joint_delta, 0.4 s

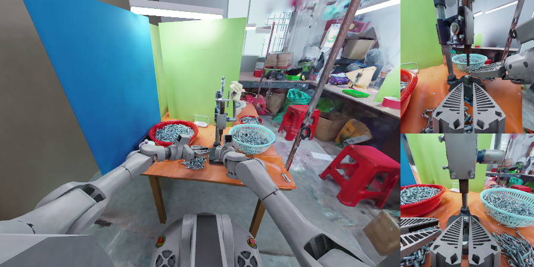R joints -72 -9 -24 -100 27 -39 -32, 465 -95 93, 91 2 -42, 2 -100 0, 15. L joints 51 24 35 -58 -25 2 -44, 445 -10 88, 50 -81 -30, -85 -53 0, 25. Base. Camera -241 23 594, 87 1 -50, 1 -100 0

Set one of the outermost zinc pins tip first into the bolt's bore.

R547402548485576360630505 L500500500500500500500501
